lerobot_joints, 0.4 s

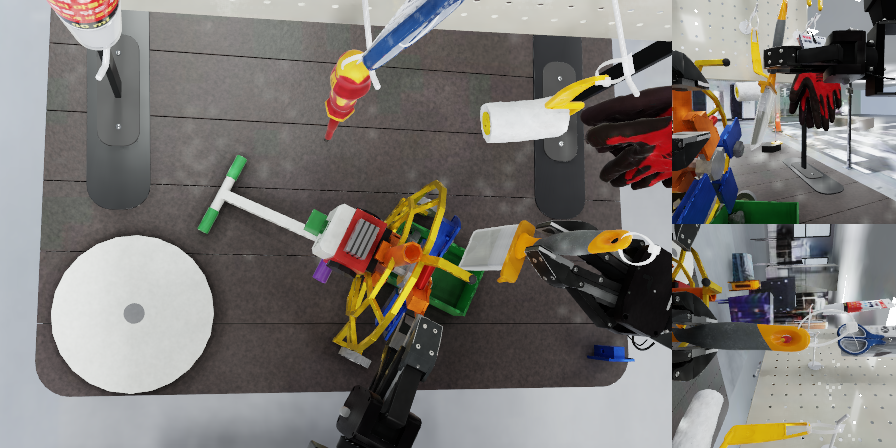R joints -16 -41 39 -83 -45 -16 39, 500 -107 263, 45 89 3, 89 -45 -1, 20. L joints 0 28 -58 -104 -70 32 11, 419 1 191, 89 -45 -2, -1 1 -100, 38. Camera 446 212 856, 12 -19 -98, -1 -98 19
{"right_j1.pos": -15.9, "right_j2.pos": -40.9, "right_j3.pos": 39.1, "right_j4.pos": -83.1, "right_j5.pos": -44.9, "right_j6.pos": -16.4, "right_j7.pos": 39.3, "right_grip.pos": 18, "left_j1.pos": 0.1, "left_j2.pos": 27.6, "left_j3.pos": -58.3, "left_j4.pos": -103.6, "left_j5.pos": -69.6, "left_j6.pos": 31.6, "left_j7.pos": 11.2, "left_grip.pos": 36}

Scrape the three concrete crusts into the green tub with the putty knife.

{"right_j1.pos": -15.9, "right_j2.pos": -40.9, "right_j3.pos": 39.1, "right_j4.pos": -83.1, "right_j5.pos": -44.9, "right_j6.pos": -16.4, "right_j7.pos": 39.3, "right_grip.pos": 0, "left_j1.pos": -3.6, "left_j2.pos": 25.3, "left_j3.pos": -58.0, "left_j4.pos": -102.9, "left_j5.pos": -69.5, "left_j6.pos": 31.1, "left_j7.pos": 7.8, "left_grip.pos": 34}
